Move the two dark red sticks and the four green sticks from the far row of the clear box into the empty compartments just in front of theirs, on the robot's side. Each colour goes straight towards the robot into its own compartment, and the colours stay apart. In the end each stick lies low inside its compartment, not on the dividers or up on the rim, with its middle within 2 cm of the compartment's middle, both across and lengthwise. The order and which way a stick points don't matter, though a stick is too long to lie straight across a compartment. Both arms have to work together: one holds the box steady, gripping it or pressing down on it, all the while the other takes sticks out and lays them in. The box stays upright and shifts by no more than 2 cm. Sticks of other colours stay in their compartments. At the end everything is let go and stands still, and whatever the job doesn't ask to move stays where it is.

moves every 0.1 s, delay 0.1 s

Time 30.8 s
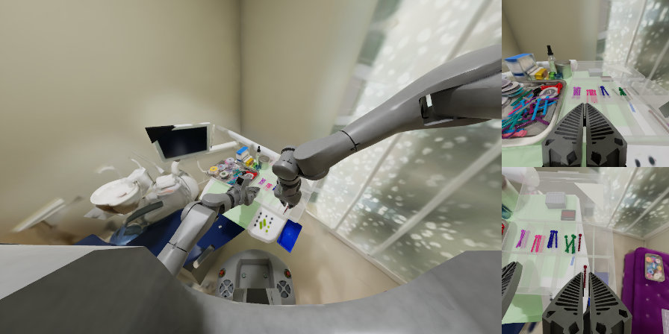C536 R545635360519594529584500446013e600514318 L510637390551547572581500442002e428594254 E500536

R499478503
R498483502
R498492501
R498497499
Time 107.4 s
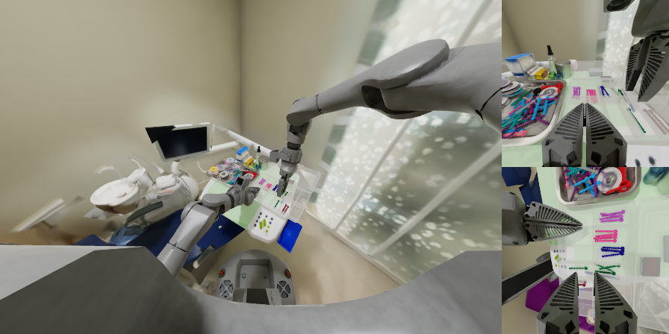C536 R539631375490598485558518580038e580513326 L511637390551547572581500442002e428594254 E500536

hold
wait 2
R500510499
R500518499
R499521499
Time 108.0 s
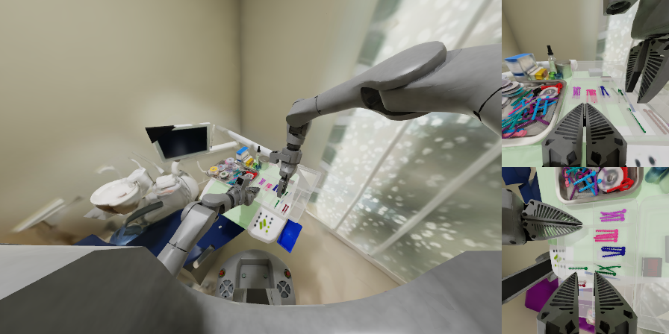C536 R539633375491598485557517580038e580514326 L511637390551547572581500442002e428594254 E500536

R499520499
R500517499
R500514499
R500509500
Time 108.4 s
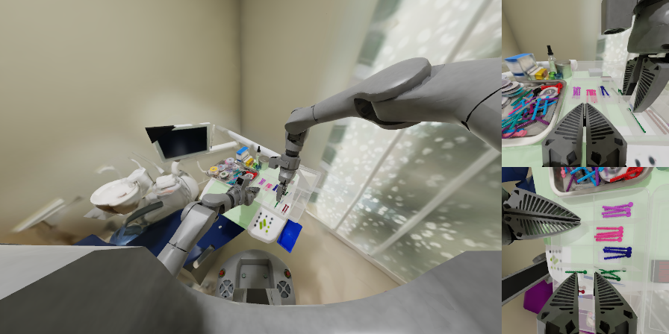C536 R539640375490598485557518580038e579518326 L511637390551547572581500442002e428594254 E500536

R500505500
R500502501
R501501501
R503501504
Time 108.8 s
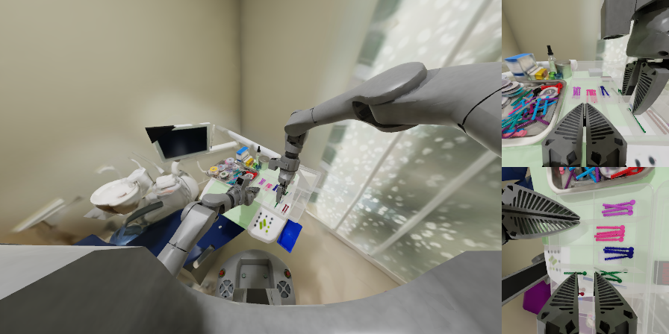C536 R539641375490598485557517580038e579520326 L511637390551547572581500442002e428594254 E500536

R505501507
R506501507
R505501505
R503501503
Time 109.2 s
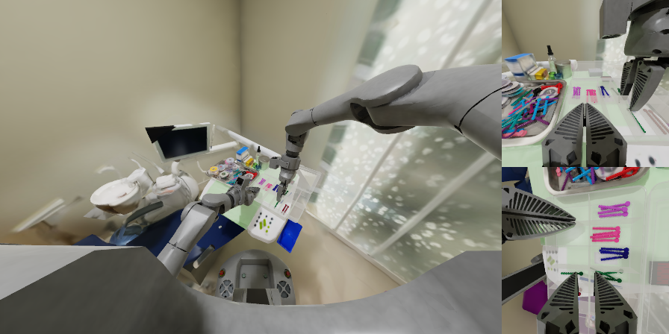C536 R540641377490598485557518580038e578520326 L511637390551547572581500442002e428594254 E500536

R502501501
R502501500
hold
R501496499
R501491499
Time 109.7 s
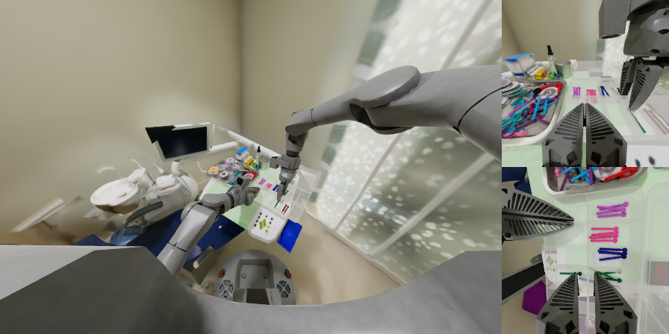C536 R540641377490598485557518580038e578520326 L511637390551547572581500442002e428594254 E500536

R501483500
R500479500
R499478500
R498479501
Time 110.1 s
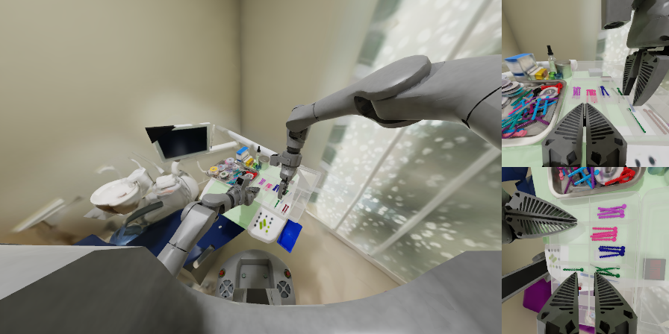C536 R541636377491599485557517581038e579517326 L511637390551547572581500442002e428594254 E500536

R502486508502502499521e503496499
R506492515505504497521e501501500
R511500517505505496511
R508502512504505497500
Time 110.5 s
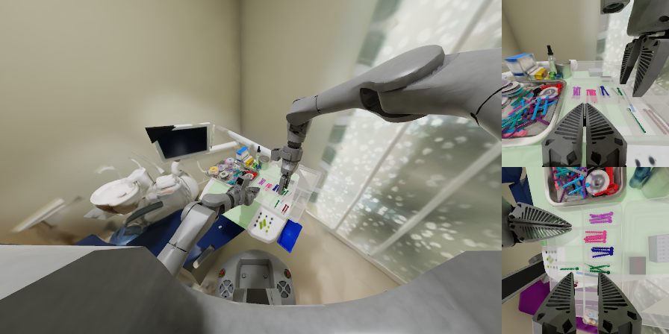C536 R543631381494599491560511580058e579515326 L511637390551547572581500442002e428594254 E500536

R504501511504504497500
R503501508503503498500
R502501506502502499500
R500500503
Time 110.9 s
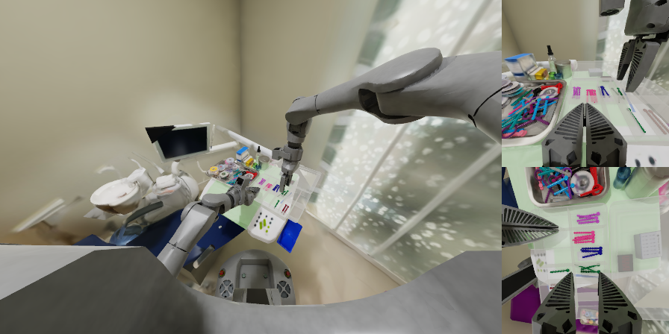C536 R546632386498600497563504577059e579516326 L511637390551547572581500442002e428594254 E500536

R500501503501502499500
R500502503
R500502503501502499500
R501502504e497497501
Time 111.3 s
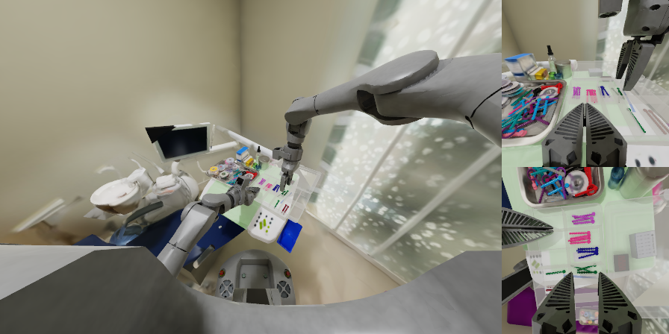C536 R547632388500600499565501576059e578516326 L511637390551547572581500442002e428594254 E500536

R499502502501502500500e497496501
R498498504
R498497502
R498497501
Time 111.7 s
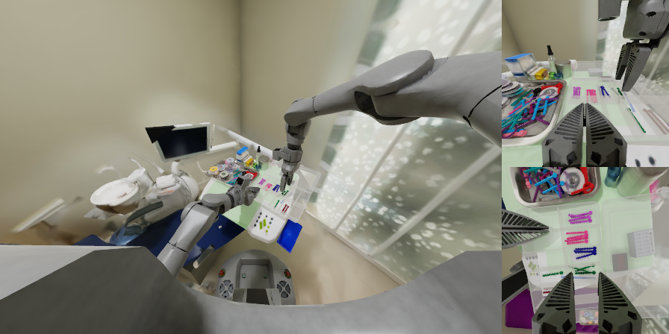C536 R548634389501600500566500575059e577516326 L511637390551547572581500442002e428594254 E500536

R498498501
R498498501
R498498500
hold
hold
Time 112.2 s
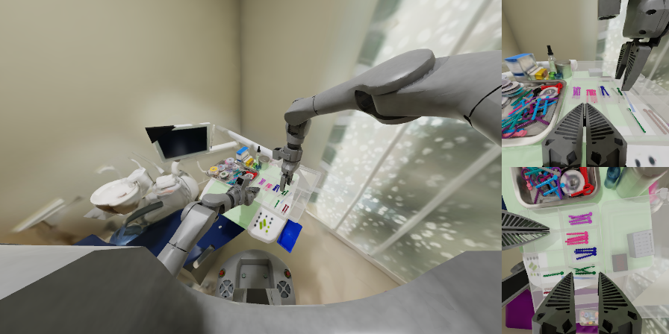C536 R547633389501600500566500575059e577516326 L511637390551547572581500442002e428594254 E500536

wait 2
R500507499500503500500
R501515498500506500500
R503520496499504500500
R502520496
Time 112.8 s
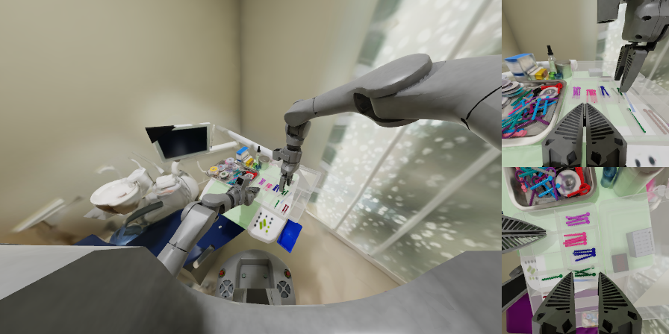C536 R547636389500600501570499572059e577518326 L511637390551547572581500442002e428594254 E500536

R500516498
R502513498
R503510499
R503508500
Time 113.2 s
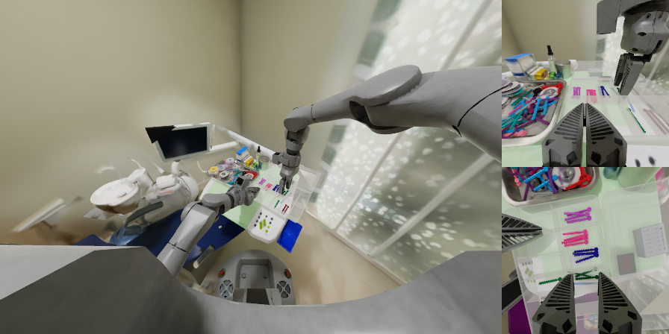C536 R547640389499600500570501571059e577521326 L511637390551547572581500442002e428594254 E500536

R503506499
R503505499
R503505499
R503505499
R503505499500499499495
R503505499500499499495
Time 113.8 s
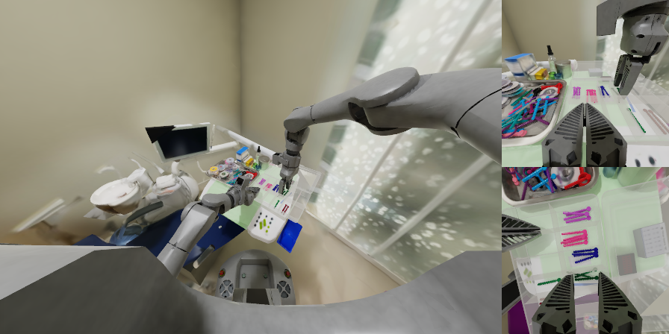C536 R547641389499600500570501571059e576522326 L511637390551547572581500442002e428594254 E500536

R503505499500499499492
R504504500500500499492
R505504501501500498492
R506501501
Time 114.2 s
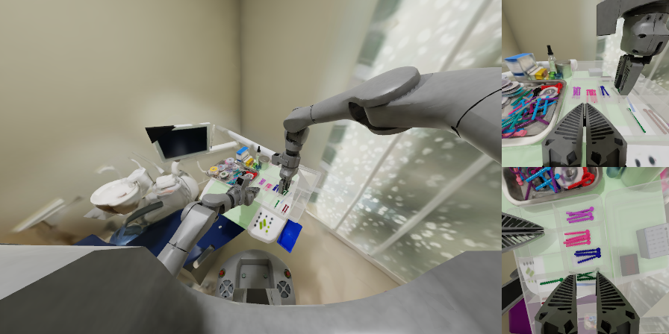C536 R546641388499600499570502572048e577521326 L510637390551547572581500442002e428594254 E500536

R506501501
R506501502
R506502502
R506502502
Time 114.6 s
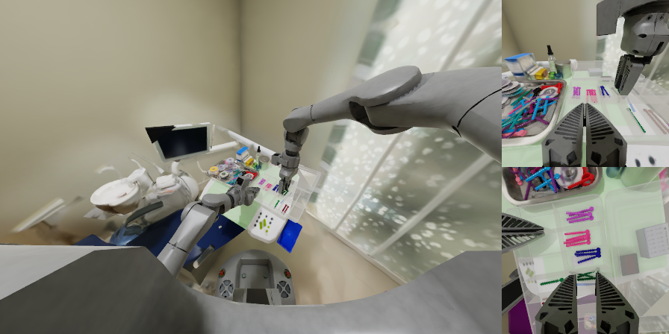C536 R546641388499600500570501571046e577521326 L510637390551547572581500442002e428594254 E500536

R506498502
R506494502
R506488501
R504483501
R502481501e500482500
R501481500e500482500
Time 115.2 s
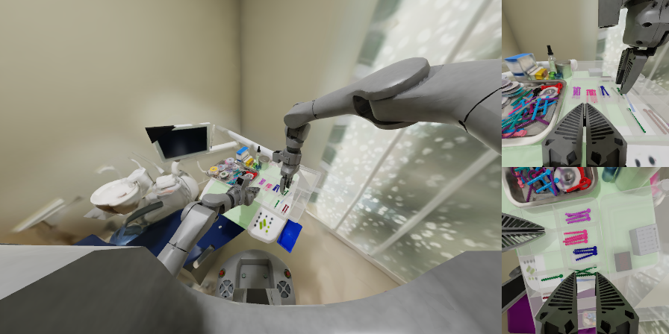C536 R547636388501600500570500571045e577518326 L511637390551547572581500442002e428594254 E500536

R500487502
R500495501
R501500498
R502501498
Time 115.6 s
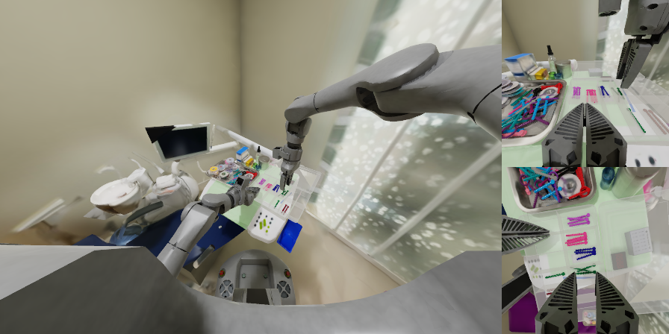C536 R547632388500600500570499571045e578514326 L511637390551547572581500442002e428594254 E500536

R502501499
R502501499
R502501499
R502501500
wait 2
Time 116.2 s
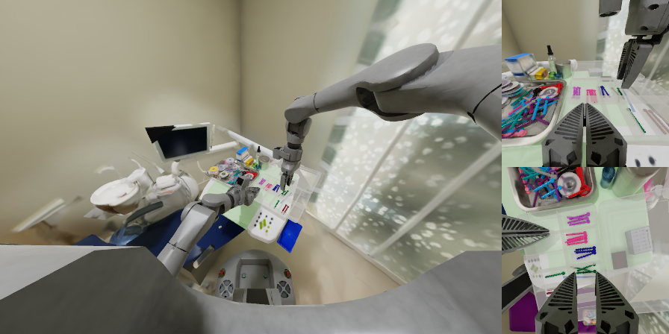C536 R547632388501600500570499571045e578514326 L511637390551547572581500442002e428594254 E500536

hold
hold
R500501500499500500515
R501503500499500500515
R501504500500499500508
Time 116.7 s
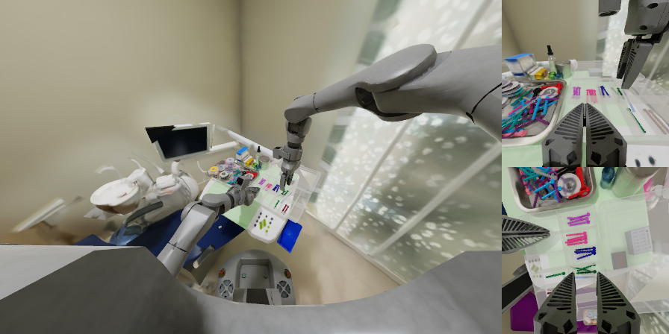C536 R547632388500600500570500571055e577514326 L511637390551547572581500442002e428594254 E500536

R501503500
hold
hold
hold
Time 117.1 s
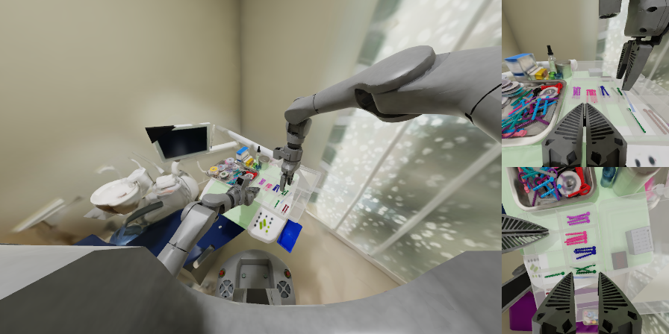C536 R547633388500600500570500572059e577515326 L511637390551547572581500442002e428594254 E500536

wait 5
R500508500
R500515500
R500519500
R500519500
